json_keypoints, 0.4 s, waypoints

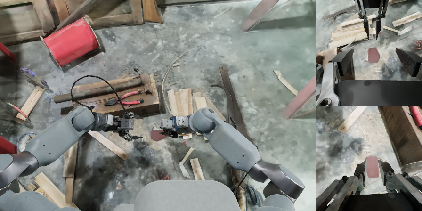R 451 15 138, 13 56 -82, 99 -4 13, 24. L 441 100 208, 9 -75 -65, -98 3 -18, 80. Camera 51 42 1441, 37 -1 -93, -1 -100 1
{"right": {"points": [435.9, -51.9, 236.3, 429.1, 15.9, 135.0, 473.0, 14.2, 140.7]}, "left": {"points": [430.3, 190.2, 285.8, 392.0, 101.4, 198.9, 490.4, 98.1, 216.5]}}

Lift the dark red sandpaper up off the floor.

{"right": {"points": [463.9, -59.0, 151.5, 426.4, 0.5, 45.7, 509.4, -2.1, 47.5]}, "left": {"points": [430.1, 190.2, 286.0, 391.7, 101.4, 199.0, 490.4, 98.1, 216.7]}}
